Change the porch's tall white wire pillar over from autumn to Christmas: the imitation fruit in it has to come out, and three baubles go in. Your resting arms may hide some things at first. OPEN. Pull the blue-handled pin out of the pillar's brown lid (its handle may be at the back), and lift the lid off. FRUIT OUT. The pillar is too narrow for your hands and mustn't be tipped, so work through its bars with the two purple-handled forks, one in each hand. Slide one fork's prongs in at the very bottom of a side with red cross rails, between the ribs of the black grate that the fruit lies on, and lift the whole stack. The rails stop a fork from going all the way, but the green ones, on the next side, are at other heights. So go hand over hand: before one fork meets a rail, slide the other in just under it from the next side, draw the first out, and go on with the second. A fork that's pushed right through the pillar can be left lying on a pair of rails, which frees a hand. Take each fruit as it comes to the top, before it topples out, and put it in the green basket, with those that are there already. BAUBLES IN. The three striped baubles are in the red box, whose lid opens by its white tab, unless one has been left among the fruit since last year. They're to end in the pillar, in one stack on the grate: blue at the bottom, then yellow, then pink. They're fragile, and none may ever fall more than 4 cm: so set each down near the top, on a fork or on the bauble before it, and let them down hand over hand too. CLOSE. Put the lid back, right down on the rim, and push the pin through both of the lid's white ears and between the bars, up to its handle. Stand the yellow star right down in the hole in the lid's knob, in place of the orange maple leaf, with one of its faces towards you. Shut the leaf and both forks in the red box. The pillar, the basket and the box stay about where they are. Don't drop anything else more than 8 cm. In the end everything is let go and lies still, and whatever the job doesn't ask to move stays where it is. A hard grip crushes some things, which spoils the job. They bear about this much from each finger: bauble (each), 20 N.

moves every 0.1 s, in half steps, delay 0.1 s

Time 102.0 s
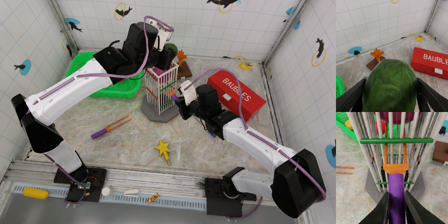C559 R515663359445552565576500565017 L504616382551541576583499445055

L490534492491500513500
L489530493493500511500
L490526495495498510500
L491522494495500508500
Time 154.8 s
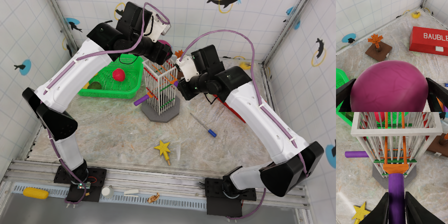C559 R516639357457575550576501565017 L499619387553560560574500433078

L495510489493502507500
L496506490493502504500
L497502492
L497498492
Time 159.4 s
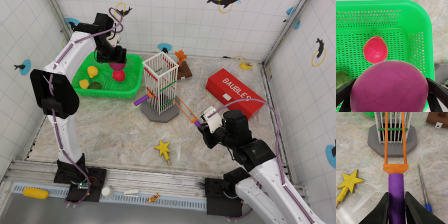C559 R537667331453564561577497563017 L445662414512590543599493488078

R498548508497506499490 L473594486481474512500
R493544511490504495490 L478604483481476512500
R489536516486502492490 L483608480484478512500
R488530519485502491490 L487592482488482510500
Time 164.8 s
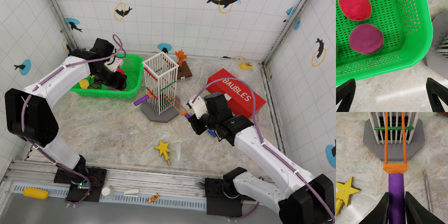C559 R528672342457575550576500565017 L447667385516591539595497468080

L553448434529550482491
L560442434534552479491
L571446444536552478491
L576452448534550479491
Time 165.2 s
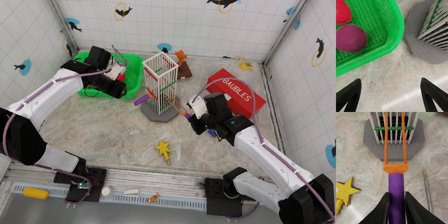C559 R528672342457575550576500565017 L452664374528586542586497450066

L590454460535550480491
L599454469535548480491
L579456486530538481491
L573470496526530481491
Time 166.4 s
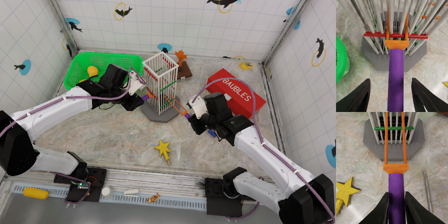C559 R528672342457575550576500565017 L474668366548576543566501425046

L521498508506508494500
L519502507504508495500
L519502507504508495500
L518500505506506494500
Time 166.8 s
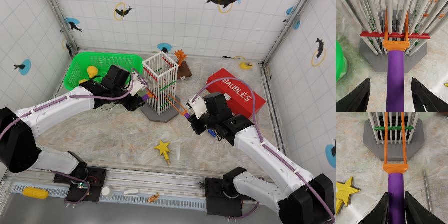C559 R528672342457575550576500565017 L475671366548577542566500425046

L517492504506506494500
L517486504506506491500
L516484507506506491500
L514484508507506493500
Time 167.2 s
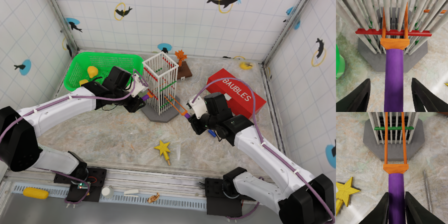C559 R528672342457575550576500565017 L475672366548577541565500424046

L514484508507506493500
L513486506506506494500
L511490503504506495500
L509492499502506496500
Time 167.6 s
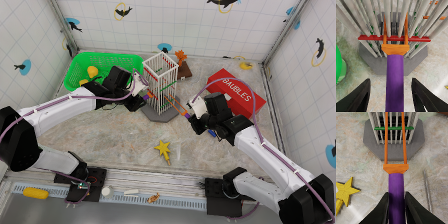C559 R528672342457575550576500565017 L476671367550575543565501424046

L506494499
L502496499
hold
hold
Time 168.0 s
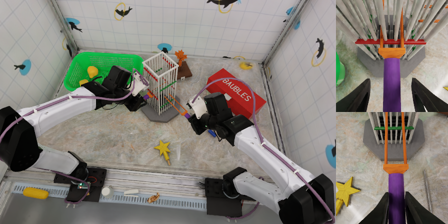C559 R528672342457575550576500565017 L477670367552575542563501422046

hold
hold
R491496513502502503490
R484494524506504506490
R473494536506504506490
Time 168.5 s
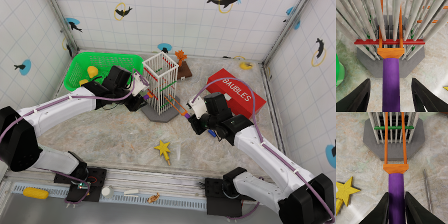C559 R528672342458576549576501565017 L478670367552574542563500422046

R465490546509504506490
R461482555509504506490
R461478558510504508490
R460478556510504508490
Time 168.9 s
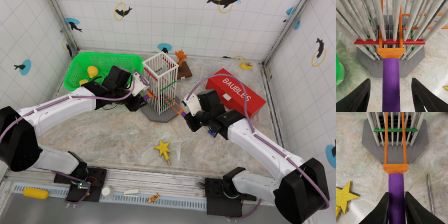C559 R524674347459577548576501565017 L478670367552574542563500422046

R460480556510504508490
R460478556513504509490
R458474557515502512490
R472494539515502512490
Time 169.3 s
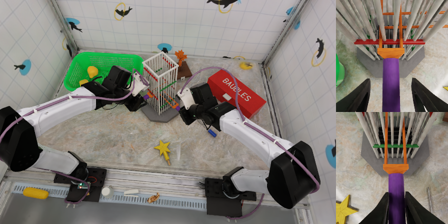C559 R519673353458577548576500565017 L478670367552574542563500422046

R487516520515502512490
R502542499510502508490
R514564484503502505490
R514552484503504505490
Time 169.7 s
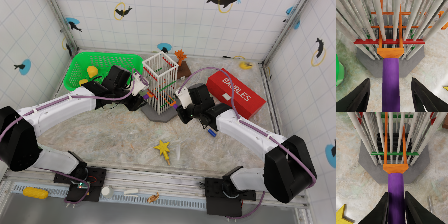C559 R518677355457575551576499566017 L478670367552574542563500422046

R503524501503504505490
R491506513503504505490
R484496524503504505490
R480496529503504505490
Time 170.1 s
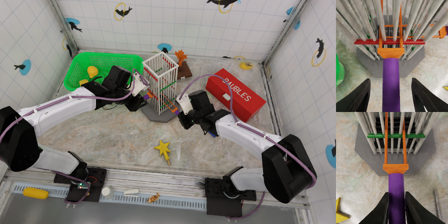C559 R519683353458576549576500565017 L478670367552574542563500422046

R477488531504504507490
R479488527506504506490
R479490527506504506490
R482490528506504506490
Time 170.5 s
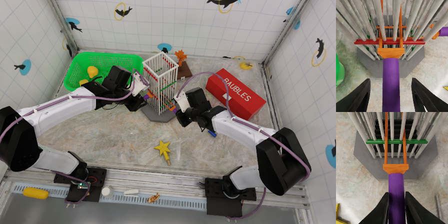C559 R517683356458577548576500565017 L478670367552574542563500422046

R484490527506504506490
R483490525506504506490
R483490525506502506490
R481492526506502506490
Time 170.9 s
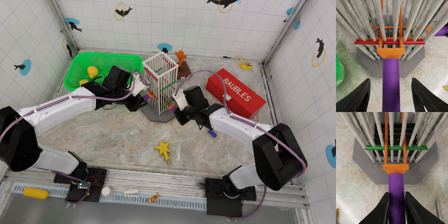C559 R515684358459577548576500565017 L478670367552574542563500422046

R483492522506502506490
R487492520507502507490
R488494515504502507490
R490494511504502507490
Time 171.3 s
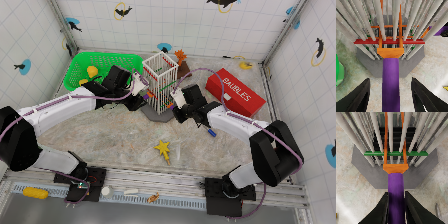C559 R514683360458577549576500565017 L478670367552574542563500422046

R491494513504502507490
R491494513504504507490
R492494510503504505490
R495494508
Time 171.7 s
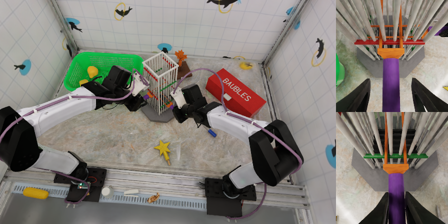C559 R514683361458576549576500565017 L478670367552574542563500422046

R498496504
hold
hold
hold
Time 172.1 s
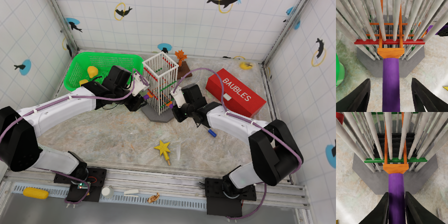C559 R513683361457575551577501564017 L478670367552575542563500422046

hold
R500506500
R500512500
R500512500
R501510497
R502510496
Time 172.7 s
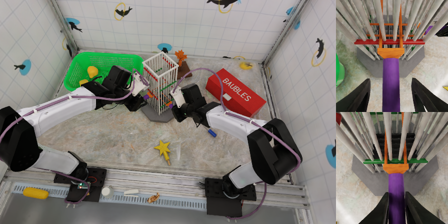C559 R513683362457575551577501564017 L478670367552575542563500422046

R503510493
R505510492
R505512492
R505512492
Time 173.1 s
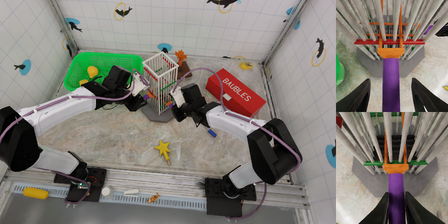C559 R512683362457574551577501564017 L478670367552575542563500422046

R505512492
R505512492
R506508494
R503504498
hold
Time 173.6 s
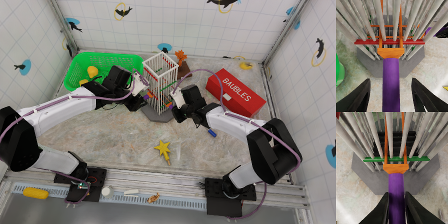C559 R513684361457575550577501564017 L478670367552575542563500422046

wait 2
R502500499500500500524
R502500499500500500524
R502500499500500500519
hold
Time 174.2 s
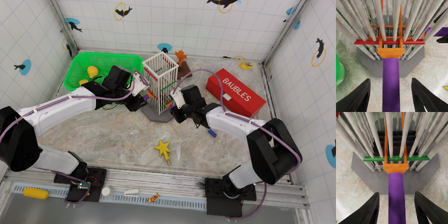C559 R513684361457575550577501564040 L478670367552575542563500422046

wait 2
R508478490
R518458479
R531430471506504501500
R542412462508510502500
R552422470515522502487
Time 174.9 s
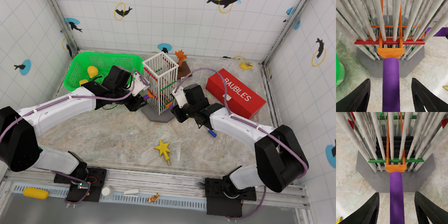C559 R514677359456572554577500564040 L478670367552575542563500422046

R561442476518532503487
R567478486518540503473
R568496495520544502479
R566504511525546503484
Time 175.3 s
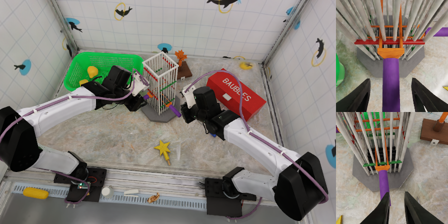C559 R521668356461564566584496554016 L478670367552574542563500422046

R563500524532546506500
R566500534536548508500
R567498538540548511500
R570496541541550512500
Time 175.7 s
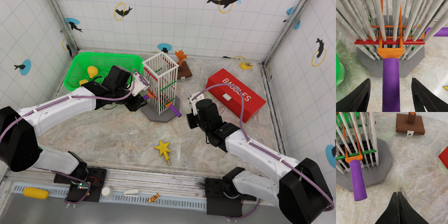C559 R532676356479558579594489533000 L478670367552574542563500422046

R572498542542552511500
R578502545540554511500
R584504544540554511500
R561484537535540511500
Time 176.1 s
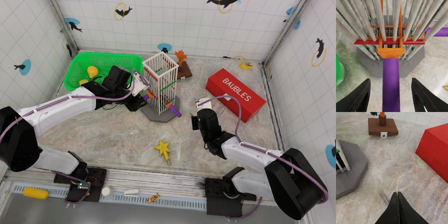C559 R542683359498547588599486510000 L478670367552574542563500422046

R563480536535540511500
R567482536538542512500
R558488528529534508500
R562494523526534507500
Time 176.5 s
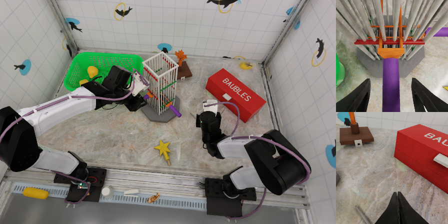C559 R551687363514537592599488489000 L478670367552574542563500422046

R558480525530534510500
R563490524527534509500
R545490515520526506500
R538484512520522506500
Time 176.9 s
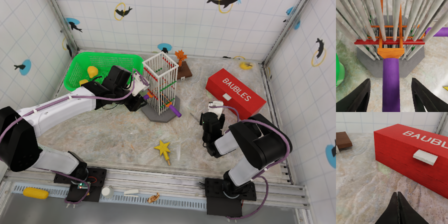C559 R559689366528530591596490474000 L478670367552574542563500422046

R535486511519520504500
R537496510514520503500
R534498509511518503500
R529492508512516504500
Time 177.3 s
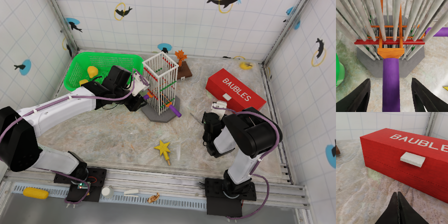C559 R564690367535525590594493466000 L478670367552574542563500422046

R527494509511514503500
R525496510509514504500
R524498511508514502500
R521496511508512502500
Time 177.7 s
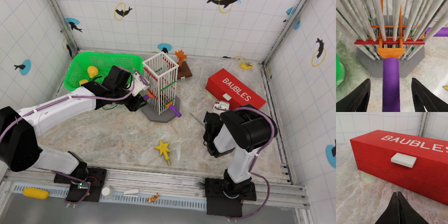C559 R567690367539523589592495461000 L478670367552574542563500422046

R515494512508510502500
R510490512508506502500
R506488513508506502500
R506490513506504501500
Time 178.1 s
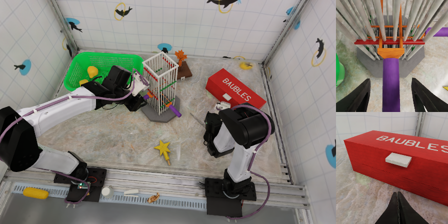C559 R568691367542521588591495458000 L478670367552574542563500422046

R505494511504504502500
R505494511
R504496510
R502500503
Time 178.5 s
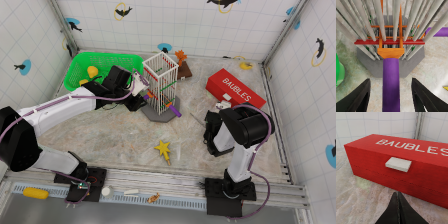C559 R569689369542520588590497457000 L478670367552574542563500422046

R503504501
R502504499
R500504500
hold
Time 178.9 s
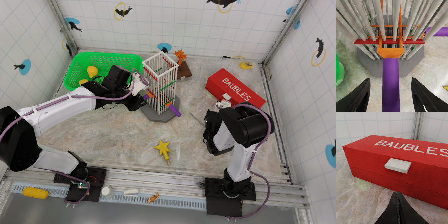C559 R569689369543519588590498457000 L478670367552574542563500422046

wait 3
R504508518499498498500
R508512540502494499500
R517520553499494498500
R515518557502492499500
R511512555500492500500
